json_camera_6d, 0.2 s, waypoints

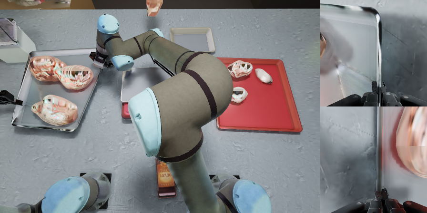R -312 -212 829, -41 27 87, -89 -33 -32, 3. L -689 -18 751, 44 31 84, -89 28 37, 5. Camera 767, -1 -39 -92
{"right": {"position": [-0.312, -0.212, 0.829], "rotation": [-0.199, 0.904, -0.377, -0.888, -0.330, -0.321], "gripper": 0.003}, "left": {"position": [-0.689, -0.018, 0.751], "rotation": [0.118, 0.910, -0.397, -0.888, 0.275, 0.368], "gripper": 0.005}}

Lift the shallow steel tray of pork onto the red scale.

{"right": {"position": [-0.282, -0.231, 0.783], "rotation": [-0.200, 0.905, -0.376, -0.888, -0.330, -0.322], "gripper": 0.000}, "left": {"position": [-0.660, -0.042, 0.701], "rotation": [0.118, 0.915, -0.387, -0.890, 0.270, 0.368], "gripper": 0.000}}
